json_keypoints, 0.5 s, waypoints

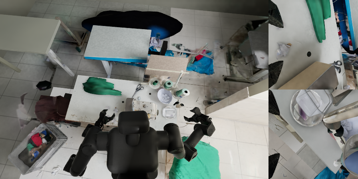R 232 -538 118, 41 32 -85, 62 -78 1, 84. L 274 228 94, 66 -35 -67, -47 -88 0, 75. Camera 16 -14 1451, 34 0 -94, -2 -100 -1
{"right": {"points": [182.8, -576.0, 220.5, 200.1, -497.6, 117.3, 264.6, -578.8, 118.6]}, "left": {"points": [195.4, 270.6, 174.3, 252.0, 186.5, 94.6, 296.6, 269.8, 94.3]}}

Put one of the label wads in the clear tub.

{"right": {"points": [160.8, -572.3, 221.7, 171.0, -497.4, 116.9, 237.7, -566.1, 118.1]}, "left": {"points": [228.8, 299.9, 170.7, 266.2, 216.6, 84.1, 316.9, 272.8, 85.0]}}
